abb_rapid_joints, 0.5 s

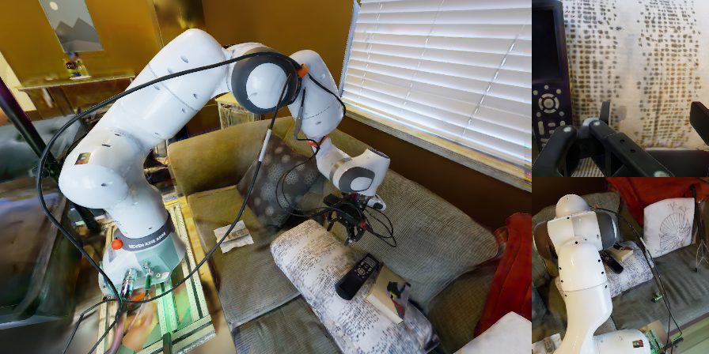R joints -12 51 -2 -97 -5 135 -19, 570 -149 -139, -24 -2 -97, -16 99 2, 76. Camera 98 -479 517, 38 71 -59, 88 -47 -1
MoveAbsJ [-12.0,51.2,-1.6,-97.3,-4.6,134.9,-18.7], vmax, fine, tool0;
g_MoveTo 75.8;

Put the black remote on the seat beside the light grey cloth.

MoveAbsJ [-23.6,56.7,-0.7,-80.9,-6.0,122.4,-32.5], vmax, fine, tool0;
g_MoveTo 76.4;
